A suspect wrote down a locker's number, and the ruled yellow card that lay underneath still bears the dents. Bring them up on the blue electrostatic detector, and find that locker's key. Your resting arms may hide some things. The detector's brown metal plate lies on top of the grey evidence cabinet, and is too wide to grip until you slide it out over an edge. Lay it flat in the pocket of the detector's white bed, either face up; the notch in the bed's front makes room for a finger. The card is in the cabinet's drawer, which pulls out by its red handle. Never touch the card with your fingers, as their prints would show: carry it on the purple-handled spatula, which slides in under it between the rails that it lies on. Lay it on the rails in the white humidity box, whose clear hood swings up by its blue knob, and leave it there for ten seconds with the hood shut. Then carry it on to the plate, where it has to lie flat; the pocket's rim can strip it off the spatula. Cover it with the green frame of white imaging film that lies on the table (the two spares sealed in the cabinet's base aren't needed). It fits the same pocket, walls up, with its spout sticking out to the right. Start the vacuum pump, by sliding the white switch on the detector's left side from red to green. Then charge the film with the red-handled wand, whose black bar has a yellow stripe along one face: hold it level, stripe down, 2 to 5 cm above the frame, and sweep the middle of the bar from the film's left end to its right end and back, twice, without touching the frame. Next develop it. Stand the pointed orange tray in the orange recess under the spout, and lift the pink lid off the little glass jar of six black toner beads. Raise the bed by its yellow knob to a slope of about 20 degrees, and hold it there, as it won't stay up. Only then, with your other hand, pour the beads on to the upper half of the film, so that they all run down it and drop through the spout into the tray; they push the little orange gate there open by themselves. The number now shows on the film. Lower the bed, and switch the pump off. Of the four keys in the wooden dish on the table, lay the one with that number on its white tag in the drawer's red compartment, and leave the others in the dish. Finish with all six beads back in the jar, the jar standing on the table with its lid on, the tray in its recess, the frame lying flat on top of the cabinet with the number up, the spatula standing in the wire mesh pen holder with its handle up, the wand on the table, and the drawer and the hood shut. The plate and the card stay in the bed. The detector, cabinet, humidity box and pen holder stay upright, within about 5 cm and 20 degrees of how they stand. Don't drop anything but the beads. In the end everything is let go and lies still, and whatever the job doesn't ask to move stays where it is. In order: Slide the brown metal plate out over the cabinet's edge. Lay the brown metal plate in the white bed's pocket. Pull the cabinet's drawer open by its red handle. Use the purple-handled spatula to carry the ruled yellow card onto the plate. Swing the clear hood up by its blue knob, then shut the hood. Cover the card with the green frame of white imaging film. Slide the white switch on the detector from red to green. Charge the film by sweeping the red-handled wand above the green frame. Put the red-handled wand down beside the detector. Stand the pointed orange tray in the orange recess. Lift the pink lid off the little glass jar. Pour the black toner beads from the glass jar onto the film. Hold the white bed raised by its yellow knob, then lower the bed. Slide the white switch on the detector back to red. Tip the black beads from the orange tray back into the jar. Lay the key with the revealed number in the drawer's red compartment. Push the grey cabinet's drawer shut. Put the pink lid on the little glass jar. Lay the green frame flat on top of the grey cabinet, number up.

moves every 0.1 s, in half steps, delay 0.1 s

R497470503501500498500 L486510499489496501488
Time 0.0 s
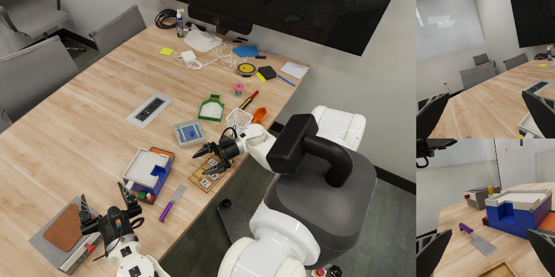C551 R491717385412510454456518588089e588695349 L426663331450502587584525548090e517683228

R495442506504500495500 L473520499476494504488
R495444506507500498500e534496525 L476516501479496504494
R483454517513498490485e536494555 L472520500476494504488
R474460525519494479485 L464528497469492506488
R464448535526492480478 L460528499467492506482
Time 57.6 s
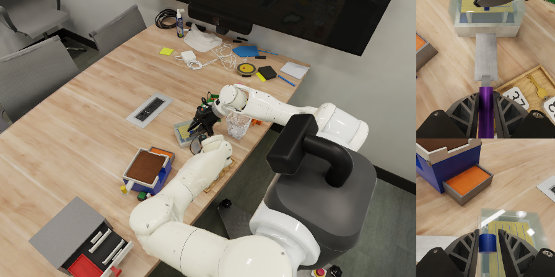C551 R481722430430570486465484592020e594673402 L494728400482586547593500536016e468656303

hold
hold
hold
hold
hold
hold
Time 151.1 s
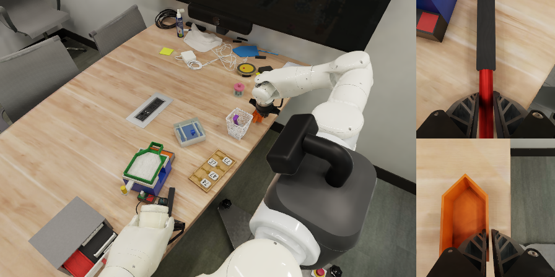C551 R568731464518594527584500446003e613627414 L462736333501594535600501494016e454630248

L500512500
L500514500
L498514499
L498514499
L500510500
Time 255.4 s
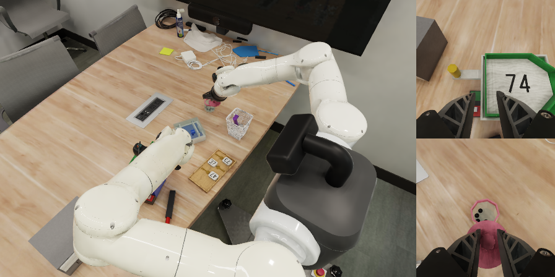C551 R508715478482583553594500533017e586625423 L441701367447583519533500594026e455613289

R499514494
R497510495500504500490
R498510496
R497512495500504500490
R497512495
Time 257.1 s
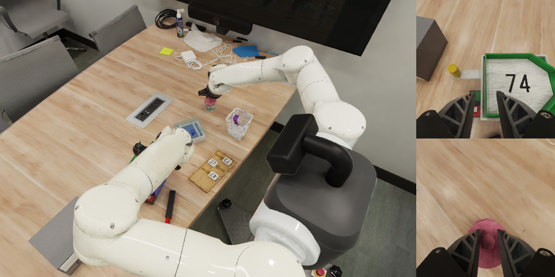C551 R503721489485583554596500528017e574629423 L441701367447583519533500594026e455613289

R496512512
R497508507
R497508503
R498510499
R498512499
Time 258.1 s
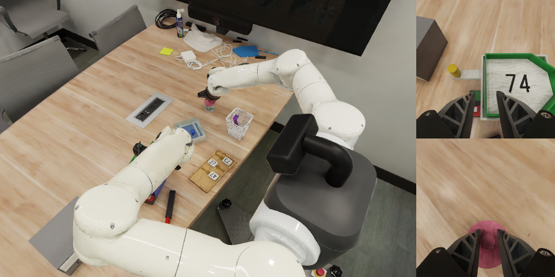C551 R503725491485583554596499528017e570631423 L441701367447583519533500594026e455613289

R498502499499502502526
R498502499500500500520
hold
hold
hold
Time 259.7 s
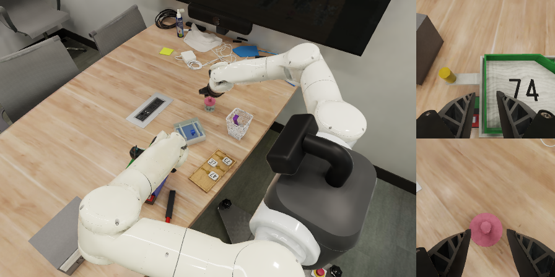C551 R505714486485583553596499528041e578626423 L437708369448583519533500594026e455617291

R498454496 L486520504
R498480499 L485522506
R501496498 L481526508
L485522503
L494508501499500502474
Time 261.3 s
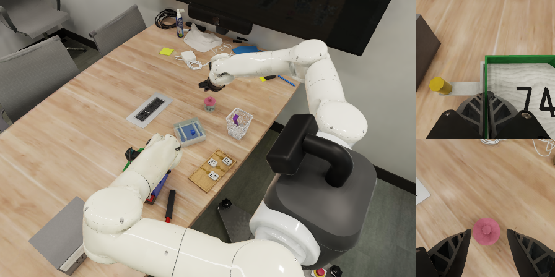C551 R504706485485583554596500528041e581623423 L432712371447583518533500594003e455621292

L499484502
L500484503
L502486501
L502490501
L500494500
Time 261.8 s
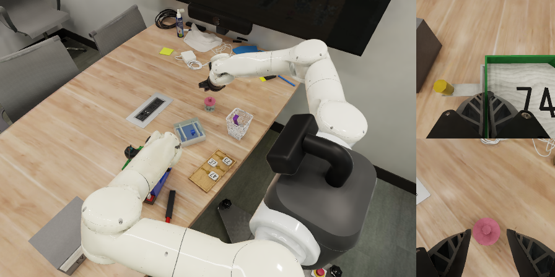C551 R504706485485583554596500528041e581623423 L432709371447583518533500594003e455619291

hold
L499496502
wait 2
L479464478500504500498
L457430455500510500498
L446434449502508501498
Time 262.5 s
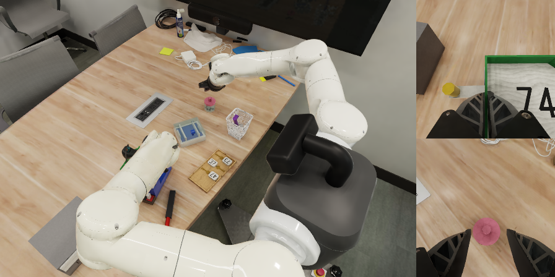C551 R504706485485583554596500528041e581623423 L430705368448583519536501593003e454617287

L452460451502506501498
L456476452500506500498e493500435
L453486449e495508437
L453496449500504500498
L452504448
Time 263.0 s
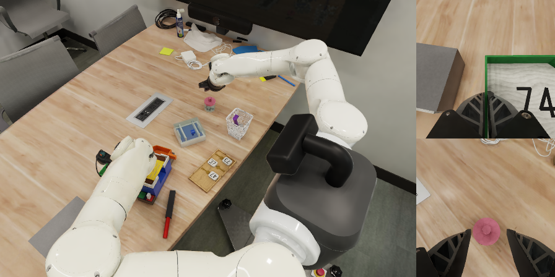C551 R504706485485583554596500528041e581623423 L417695355449583523541500591003e452613269

L466502462
L466502462500502500498
L455500454
L447502442500502500498
L463502463e503516464
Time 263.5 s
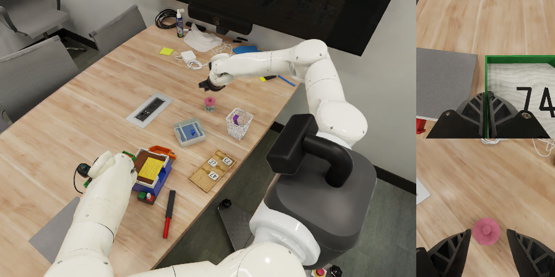C551 R504706485485583554596500528041e581623423 L407696344450583525544500590003e453614258

L462502461499500502498e505518465
L458502456500504500498
L447502444
L463502460
L463502460500502500498
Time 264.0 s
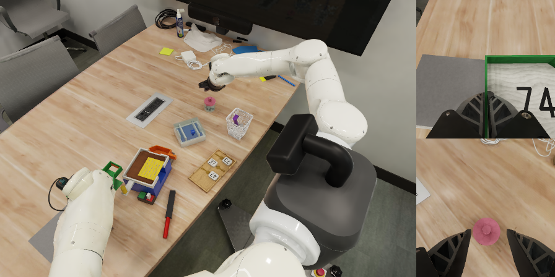C551 R504706485485583554596500528041e581623423 L397696334451583526546500589003e455616249

L455500454
L444502439499500502498
L463502463
L465504461500502500498e506516479
L457506455e508520478
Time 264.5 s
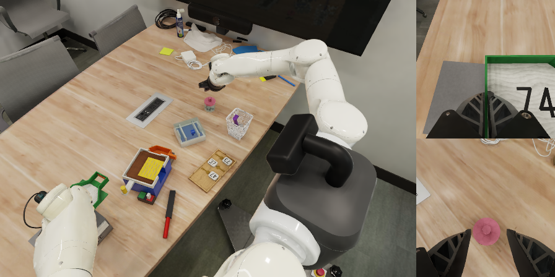C551 R504706485485583554596500528041e581623423 L387696324451583527549500587003e456617243

L447510439500502500498
L468506464
L469522465499502502498
L466538462500506500498
L463546450498504499498
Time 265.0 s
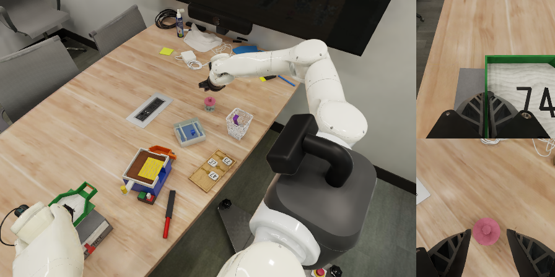C551 R504706485485583554596500528041e581623423 L377698315452582531553499585003e457620240

L473532463
L485532477497502500498
L490534487
L493536487
L492530488
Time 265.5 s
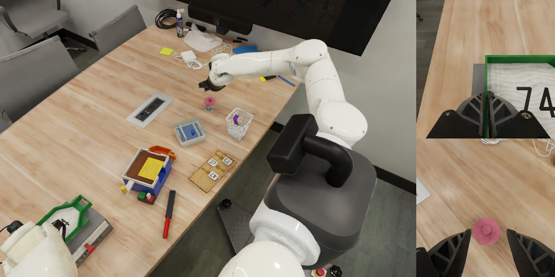C551 R504706485485583554596500528041e581623423 L372706308453582531555500584003e457622241

L495524491498502499498
L496518492
L498516493e500514500
L500518497e500516500
L501518498
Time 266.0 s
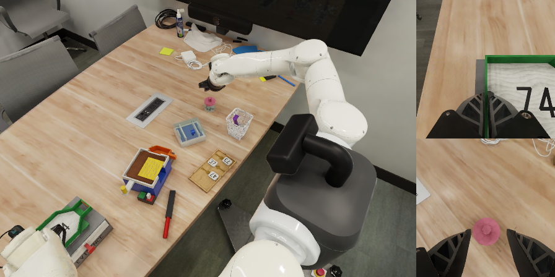C551 R504706485485583554596500528041e581623423 L371710307454583531556500583003e456624242

L500518497
L498514499
L498508499
L498504499
L501504498500500500524
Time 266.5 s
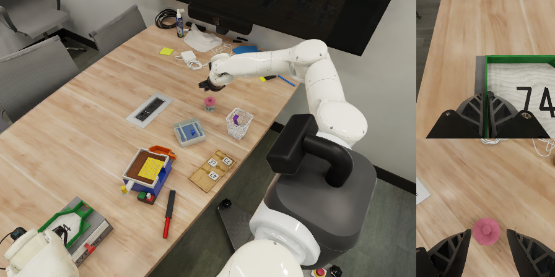C551 R504706485485583554596500528041e581623423 L371713307454583531555500583003e456626242

L501504498500500500524
L501502498500500500517
hold
hold
hold
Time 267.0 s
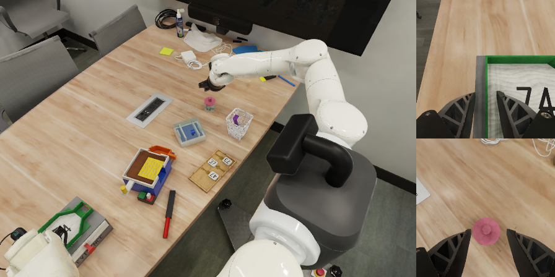C551 R504706485485583554596500528041e581623423 L371713307453583531555500583026e457626241

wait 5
L517468488
L534436476
L525402485
L514390499
L502426507
L498472506
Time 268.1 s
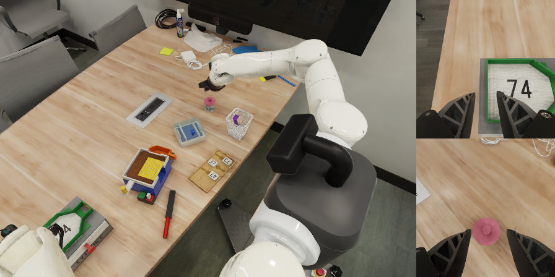C551 R504706485485583554596500528041e581623423 L376696303454583531555500583026e461621232

hold
hold
hold
hold
hold
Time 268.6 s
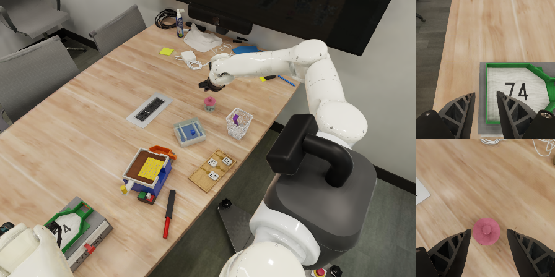C551 R504706485485583554596500528041e581623423 L376694303453583531555500583026e462621232

hold
hold
hold
hold
hold
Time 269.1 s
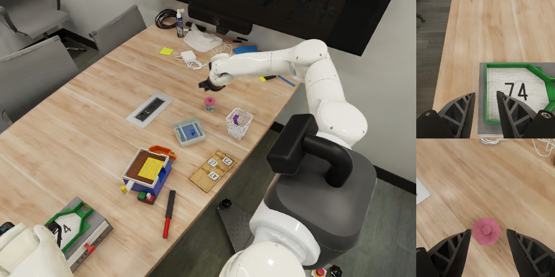C551 R504706485485583554596500528041e581623423 L376694303453583531555500583026e462621232

hold
hold
hold
hold
hold
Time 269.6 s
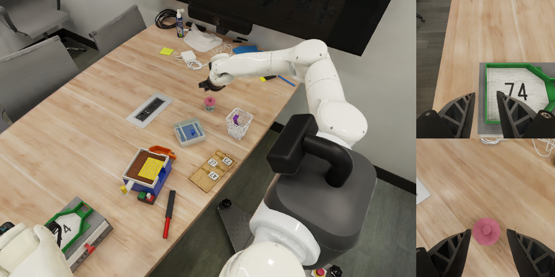C551 R504706485485583554596500528041e581623423 L376694303453583531555500583026e462621232

done
